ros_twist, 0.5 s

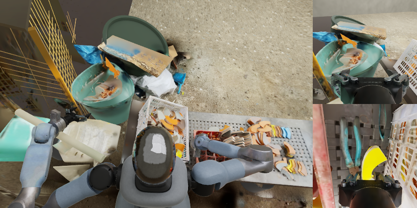R 350 -213 43, 26 34 -91, -1 94 34, 34. L 422 453 431, 77 -31 -56, -37 -93 0, 103. Camera -152 0 1447, 53 0 -85, 3 -100 2

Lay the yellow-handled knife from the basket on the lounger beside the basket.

right_twist: {linear: {x: -0.001, y: -0.003, z: -0.006}, angular: {x: -0.02, y: 0.01, z: 0.00}}
right_gripper: {position: 0.000}
left_twist: {linear: {x: 0.000, y: 0.000, z: 0.000}, angular: {x: 0.00, y: 0.00, z: 0.00}}
left_gripper: {position: 0.103}
